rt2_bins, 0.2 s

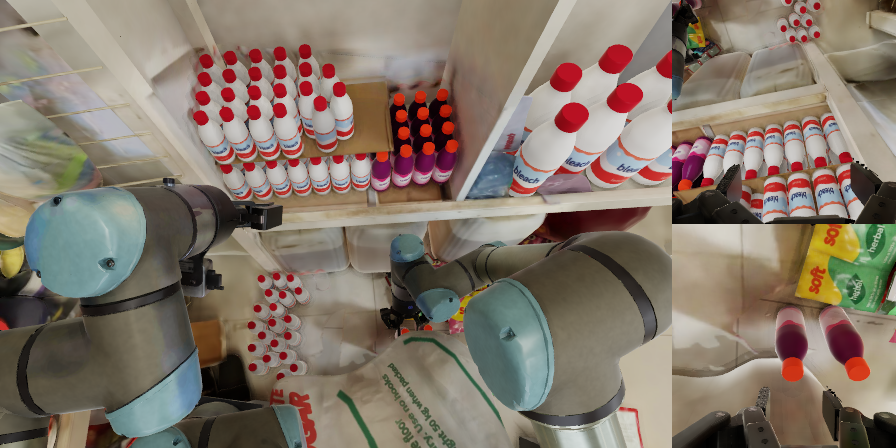R 283 0 173, -46 -12 -88, 24 -97 0, 46. L 374 308 738, 48 0 -88, 1 100 1, 87. Camera 167 103 1252, 35 11 -93, 12 -99 -7

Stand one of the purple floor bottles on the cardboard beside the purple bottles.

0 127 129 117 128 128 128 122 128 128 128 128 128 128 0
